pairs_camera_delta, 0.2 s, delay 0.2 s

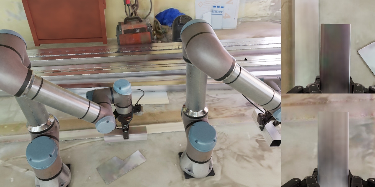R 630 170 1194, -1 77 64, 100 -3 4, 52. L -76 204 1218, 0 76 64, 10 64 -76, 52. Camera 1000, 0 -77 -64

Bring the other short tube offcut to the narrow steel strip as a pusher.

R: position x=+0 y=+0 z=+0 rotation rx=+0.0 ry=+0.1 rz=+0.0 grip=-41 | L: position x=+0 y=+7 z=+8 rotation rx=+0.0 ry=+0.2 rz=+0.2 grip=-40
